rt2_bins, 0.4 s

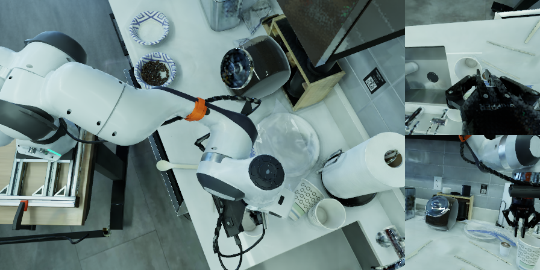R 658 -249 133, 2 -10 -99, -34 93 -10, 21. Camera 533 -333 1071, -1 30 -95, 100 2 0

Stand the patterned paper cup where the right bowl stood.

0 128 127 118 128 128 128 191
